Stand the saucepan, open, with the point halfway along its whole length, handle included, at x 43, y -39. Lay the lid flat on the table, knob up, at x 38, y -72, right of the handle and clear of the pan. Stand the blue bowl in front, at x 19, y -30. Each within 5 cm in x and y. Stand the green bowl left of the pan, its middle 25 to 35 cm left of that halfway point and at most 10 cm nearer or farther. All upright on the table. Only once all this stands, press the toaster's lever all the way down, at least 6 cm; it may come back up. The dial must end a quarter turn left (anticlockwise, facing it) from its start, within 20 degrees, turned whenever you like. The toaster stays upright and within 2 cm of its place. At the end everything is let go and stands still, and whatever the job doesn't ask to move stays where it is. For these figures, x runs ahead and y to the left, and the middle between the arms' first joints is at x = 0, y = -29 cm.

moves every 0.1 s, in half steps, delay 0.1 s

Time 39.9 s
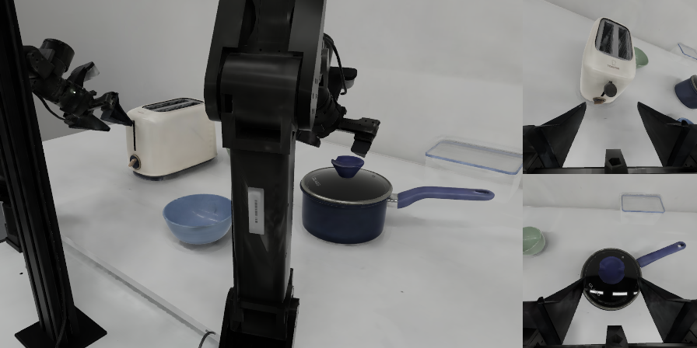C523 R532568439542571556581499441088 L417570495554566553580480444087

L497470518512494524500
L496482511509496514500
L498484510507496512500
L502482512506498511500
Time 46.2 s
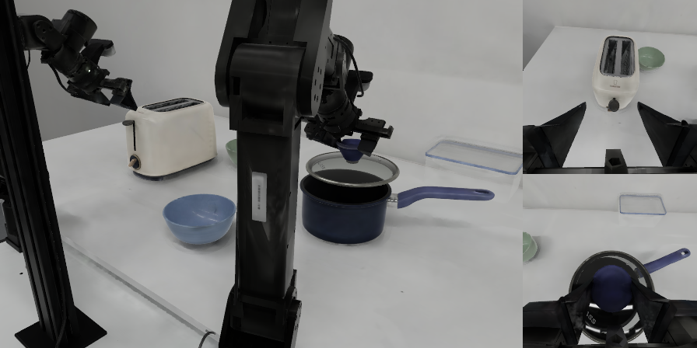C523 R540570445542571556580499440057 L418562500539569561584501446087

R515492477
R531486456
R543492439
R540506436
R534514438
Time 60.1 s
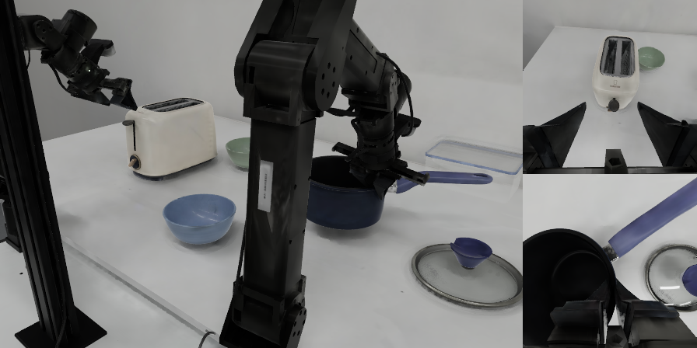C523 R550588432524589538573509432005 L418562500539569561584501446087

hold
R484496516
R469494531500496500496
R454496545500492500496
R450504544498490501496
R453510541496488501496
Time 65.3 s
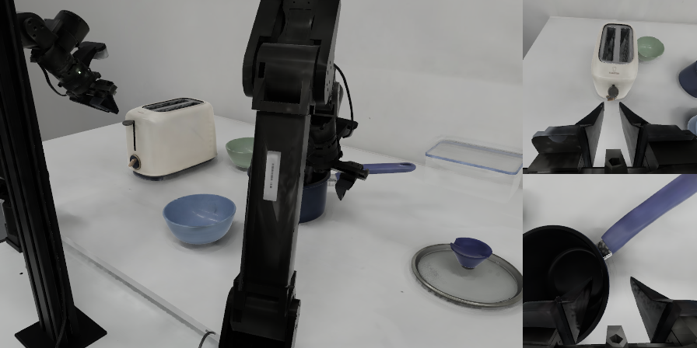C523 R528593450518590540583508445079 L414564494537574557583501444007

R485434476506498501509 L500502497498500501494
R489444468506498498500
R496448457507498496500
R504448448511500494500
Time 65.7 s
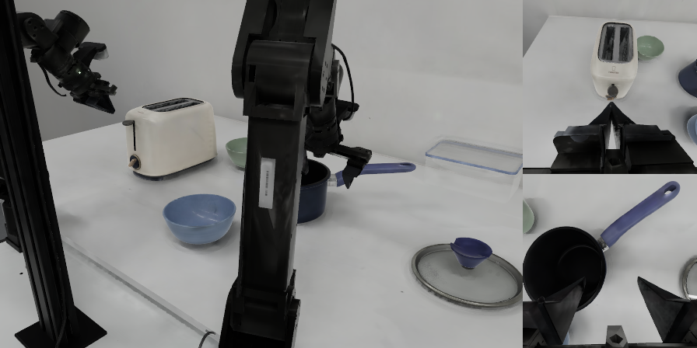C523 R528583443521588542582508444087 L414564494537574556582501443000

R509456445512502493500
R511464444512500490500
R513466443514500489500
R512464446514500489500
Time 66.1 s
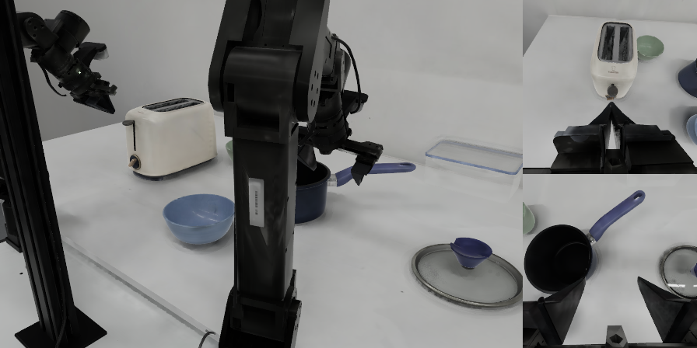C523 R531577429528584546581505441087 L414564494537574556582501443000

R512464446514500489500
R512464446514500489500
R511464444513498487500
R511464444511498488500
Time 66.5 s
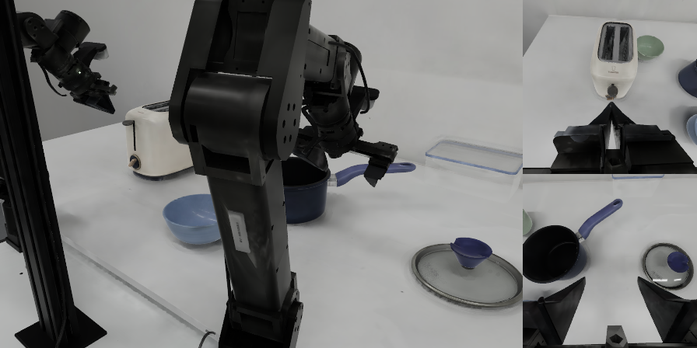C523 R534572418535579550580503440087 L414564494537574556583501444000

R510466443511498488500
R508470450511496491500
R502472459511496494500
R500476469509494495500
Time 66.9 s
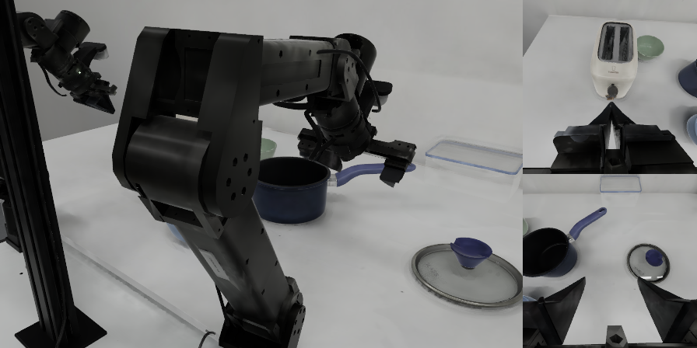C523 R538568407542575552578500437087 L414564494537574556583501444000

R496482485507494496500
R494482489507494496500
R494482489507494496500
R495482488507494496500
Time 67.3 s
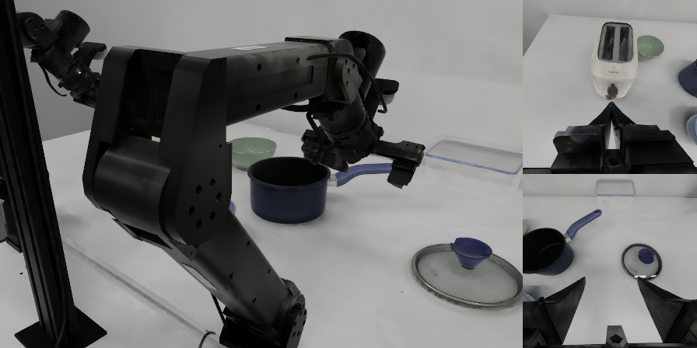C523 R539566403544573553578499437087 L414564494537574556583501444000

R494484492507494499500
R495484494509494498500
R493484495509494498500
R493482495507494496500
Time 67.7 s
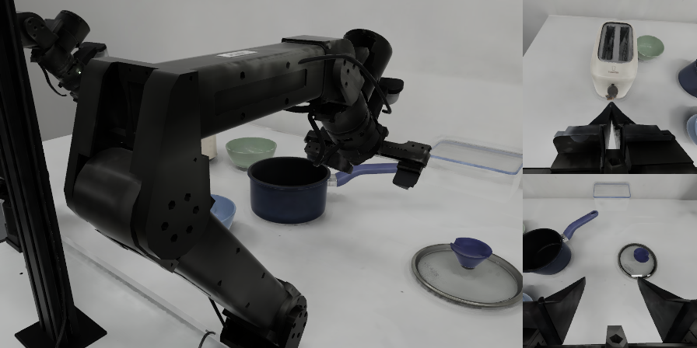C523 R540565399545572553577498436087 L414564494537574556583501444000

R493484495507494496500
R493486501506494498500
R492488506507492499500
R492488509507492499500
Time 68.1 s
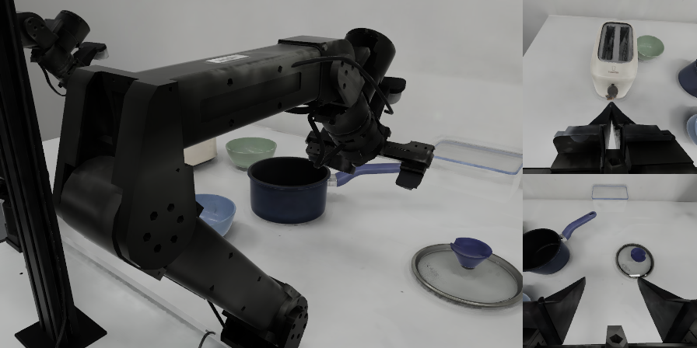C523 R540565398546571553577498436087 L414564494537574556583501444000

R490486510507494499500
R490486510507494499500
R492488509507494499500
R495488507504496499500
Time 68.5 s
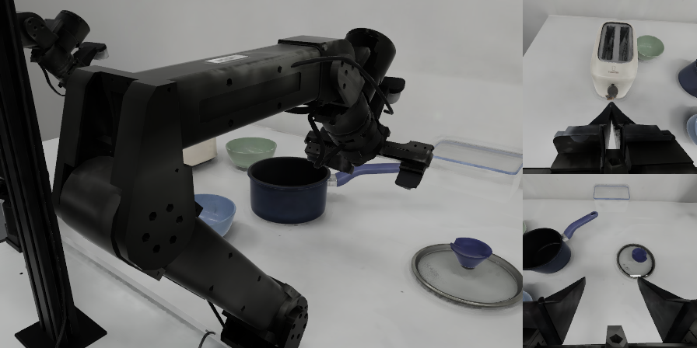C523 R539564398545571555578499438087 L414564494537574556583501444000

R497490505
R498494504
hold
hold
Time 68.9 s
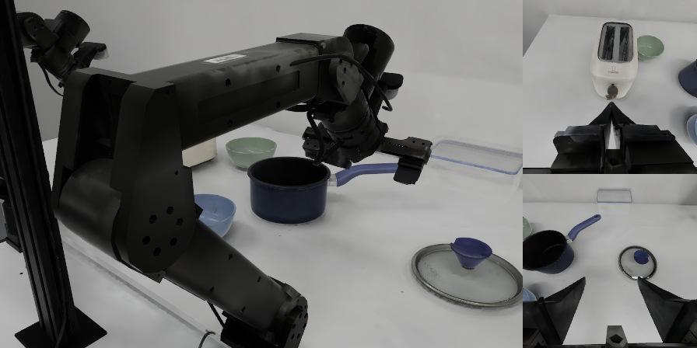C523 R539563399544570556579499439087 L414564494537574556583501444000

hold
L508504509
L515510519
L520510525
L520512527
L516518523
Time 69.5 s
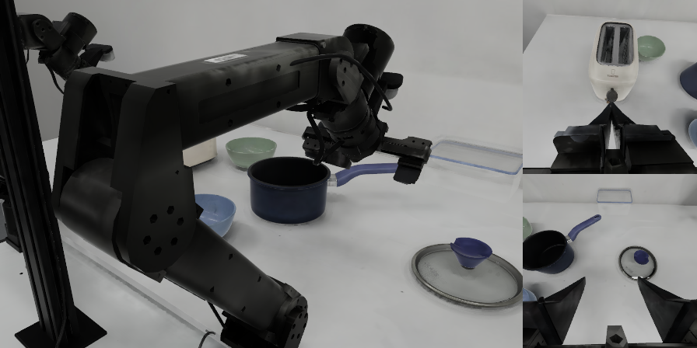C523 R539563399544570556579499439087 L417566497537575555582501443000

L515522519
L509530511
L505536506
L503538503
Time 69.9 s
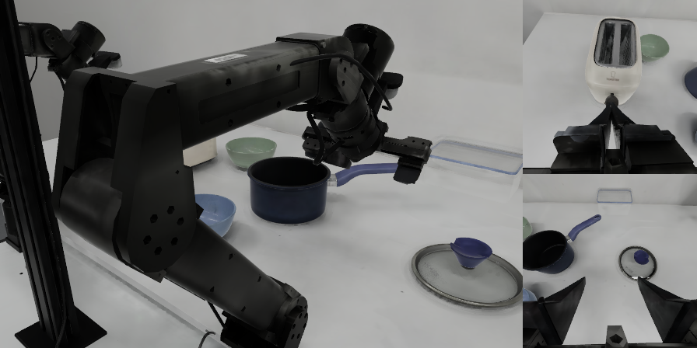C523 R539563399544570556579499439087 L419571500537574556582501443000

L500544500
L495552497
L493552495
L495552494
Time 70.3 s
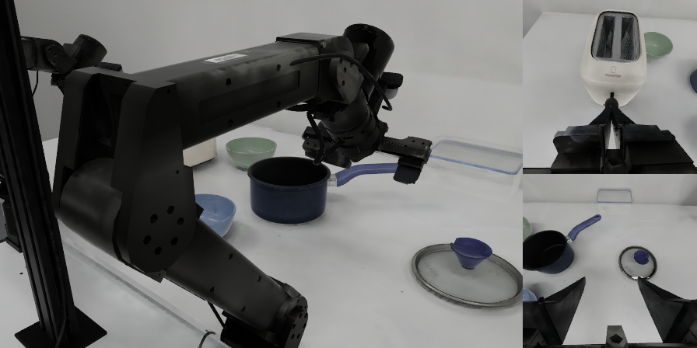C523 R539563399544570556579499439087 L419577500538573557582501443000

L494554492
L494540492
L494536492
L494538492
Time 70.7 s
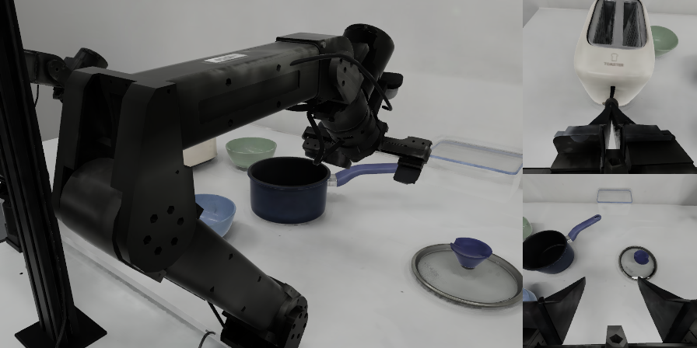C523 R539563399544570556579499439087 L419582500539572558582501443000

L494540492495500504500
L494532492495500504500
L491530492495500504500
L491532492495500504500
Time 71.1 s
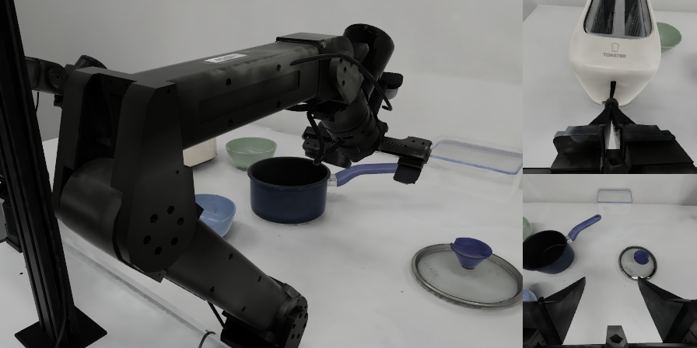C523 R539563399544570556579499439087 L419586500539572558582501443000

L492534491494500505500
L492534491494500505500
L491536489494500505500
L490534488492500506500
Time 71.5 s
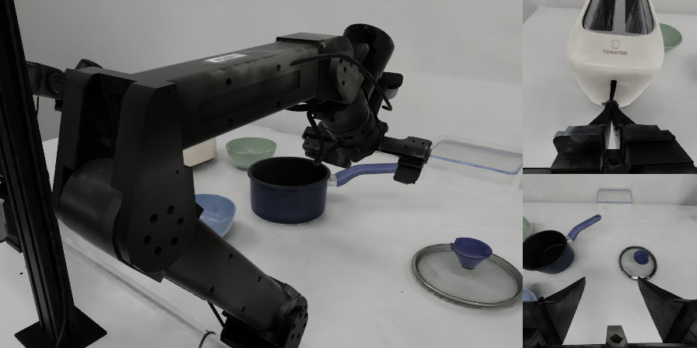C523 R539563399544570556579499439087 L420586501540569560582501443000

L487534485489500509500
L486534483488500510500
L486534483488500510500
L486534483489500509500
